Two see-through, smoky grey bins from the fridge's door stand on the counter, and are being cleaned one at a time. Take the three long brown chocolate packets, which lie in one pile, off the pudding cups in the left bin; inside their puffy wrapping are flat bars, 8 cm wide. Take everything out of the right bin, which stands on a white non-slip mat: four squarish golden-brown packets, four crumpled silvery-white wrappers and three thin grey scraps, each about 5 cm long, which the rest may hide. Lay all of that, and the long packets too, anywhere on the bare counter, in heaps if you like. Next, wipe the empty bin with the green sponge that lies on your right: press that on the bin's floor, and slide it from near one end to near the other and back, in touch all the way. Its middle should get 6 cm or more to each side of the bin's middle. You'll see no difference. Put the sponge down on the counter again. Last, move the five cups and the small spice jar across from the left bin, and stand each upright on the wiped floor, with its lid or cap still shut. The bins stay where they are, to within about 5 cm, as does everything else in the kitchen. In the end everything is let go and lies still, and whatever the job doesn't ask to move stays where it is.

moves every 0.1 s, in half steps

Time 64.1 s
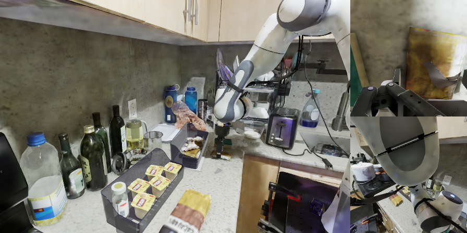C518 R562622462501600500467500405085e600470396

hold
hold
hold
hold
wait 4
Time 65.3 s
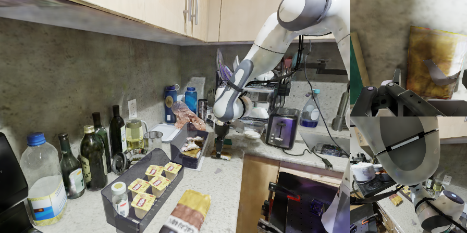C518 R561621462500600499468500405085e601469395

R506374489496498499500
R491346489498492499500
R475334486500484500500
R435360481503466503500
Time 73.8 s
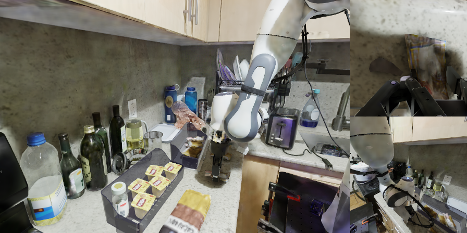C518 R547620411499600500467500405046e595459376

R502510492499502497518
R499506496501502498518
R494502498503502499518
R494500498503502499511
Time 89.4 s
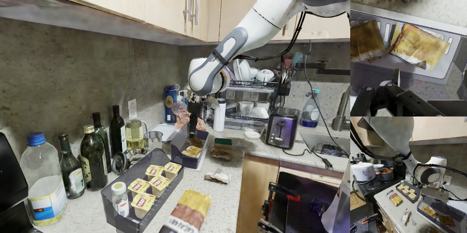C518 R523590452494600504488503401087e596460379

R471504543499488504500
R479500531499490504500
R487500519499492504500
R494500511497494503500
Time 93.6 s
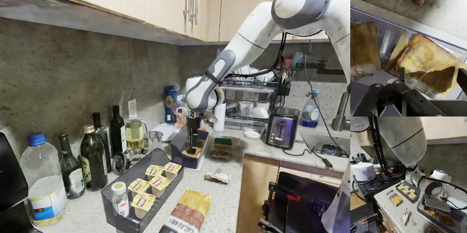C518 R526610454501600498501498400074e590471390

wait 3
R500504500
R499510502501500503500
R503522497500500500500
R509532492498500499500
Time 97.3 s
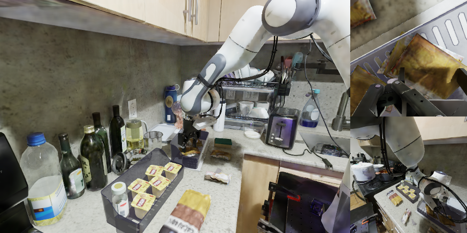C518 R522613457499600500427500432074e583474388

R508490484494504500500
R504474487496504501500
R504456487
R507438485494500500500
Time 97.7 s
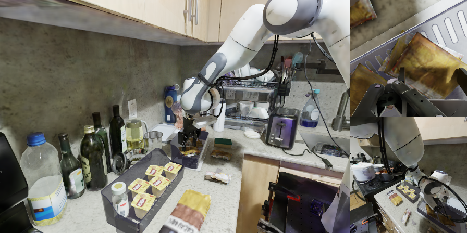C518 R522612457499600501426500432074e583473388

R506432483494486500514
R506434481496474501514
R506444483499448502510
R503456484501430503500
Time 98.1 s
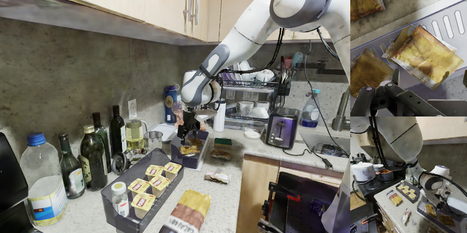C518 R521603458498600502436500423087e586469385

R502466486503414503500
R501470492505406504500
R504472495507404504500
R504472495506404506500
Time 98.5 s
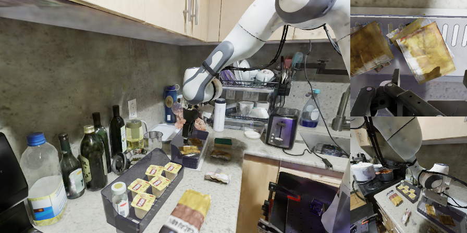C518 R520600458496600504469503405087e588467385

R504476493504414506500
R505478491505424504500
R508480490503442503500
R506484487501454503500
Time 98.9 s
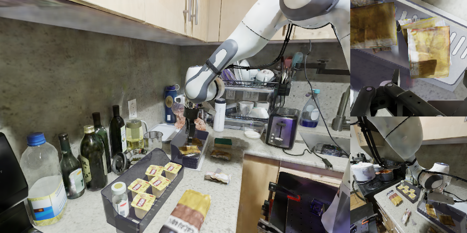C518 R520599458493600505508505400087e592466385

R509486486499466502500
R509488486498474499500
R508488490498482499500
R508488490497486501500
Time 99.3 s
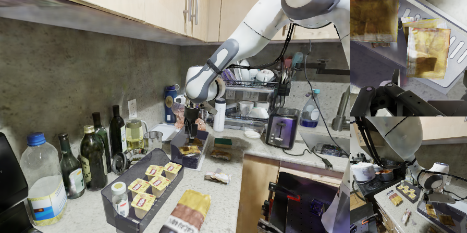C518 R520598457493600505518506402087e592466385

R507488492497490501500
R507488492497492501500
R507486492497492501500
R506488494497494501500
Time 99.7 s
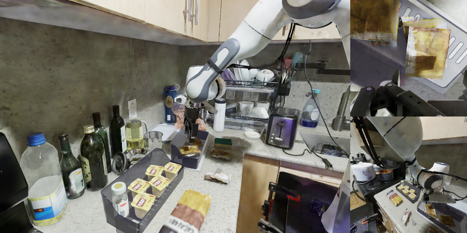C518 R521598457492600504521506402087e593465385

R506490494
R504494495
R502498494
R499500496
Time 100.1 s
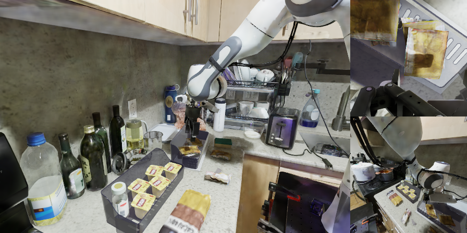C518 R522597456492600504522505403087e594464385

R497502497
hold
hold
hold
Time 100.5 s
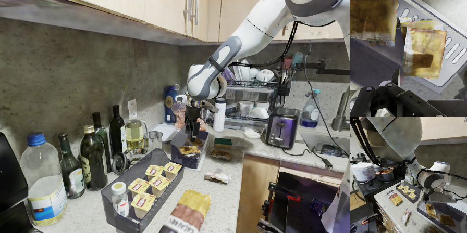C518 R522597456492600503522505403087e594464385

hold
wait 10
R503522505496506492500
R506542506492510485500
R504566512495514484500
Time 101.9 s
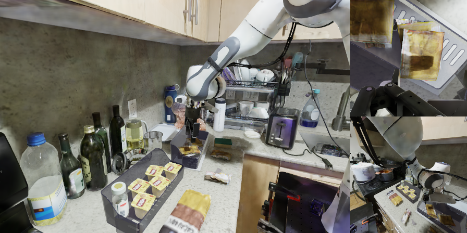C518 R522599455495600500521501402087e593466386

R500582519499514485500
R496584524503510491500
R493576527506508496500
R493558527507506498500
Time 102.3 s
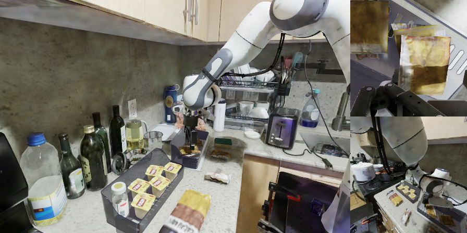C518 R522608455499600498518498402087e589471390

R494544523509506499500
R499528516507506498500
R501518511505504497500
R503510509505504497500
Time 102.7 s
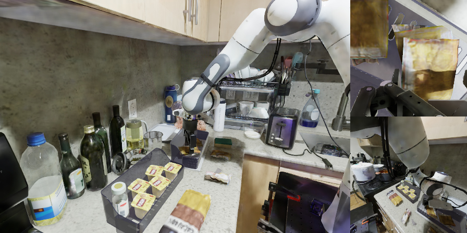C518 R522614456499600498517498402087e587475393

R503508509505504497500
R503506509505504497500
R505506510505504497500
R505506510505504497500
R505506510505504497500
R504506508505504497460
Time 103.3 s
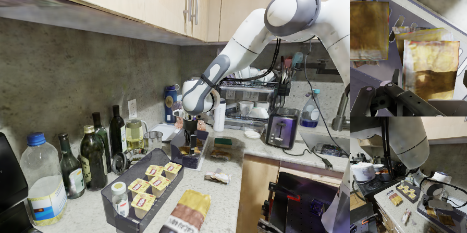C518 R522614457500600498516498401086e587475393

R500504506504502499460
R497502503504502501460
R497502503502500501460
R499500502502500501460
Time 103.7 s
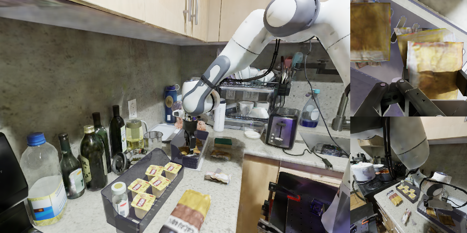C518 R522614457501600500515500401065e586475393

R500500500500500500460
R500500500500500500460
R501500498500500500460
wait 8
R503482499
R505462497
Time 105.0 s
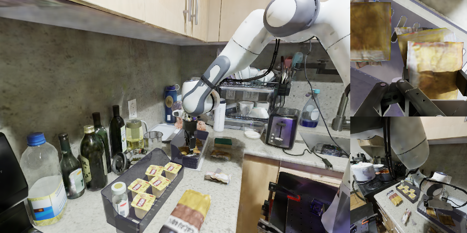C518 R522614457500600500515500401065e587475392

R510424495498500499490
R514390490497502497490
R539384477496512499490
R560392465498522499490
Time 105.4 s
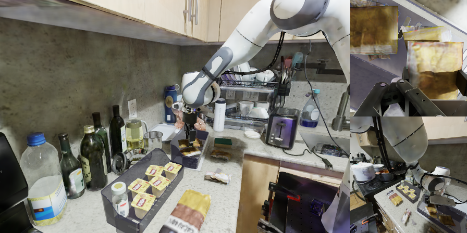C518 R522604459500600502513502401065e590470388

R602424447499538504490
R635450435500552506490
R657482427502560507490
R662502423502562507490
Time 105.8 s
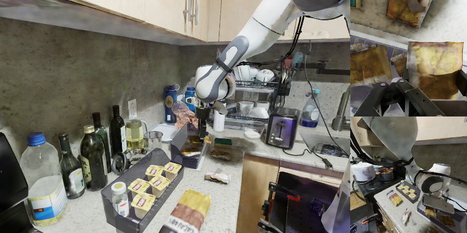C518 R539599454500600504489503401065e597461381

R637540429502552507490
R607570438502542507490
R565588456500528506490
R534598473500516506490
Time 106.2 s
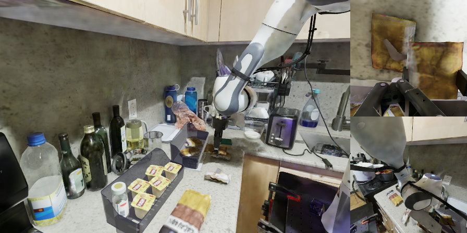C518 R554609446498600506470505405065e600459379

R513586487499508504490
R506572496497506501490
R506552496494504500490
R504534495494504498490
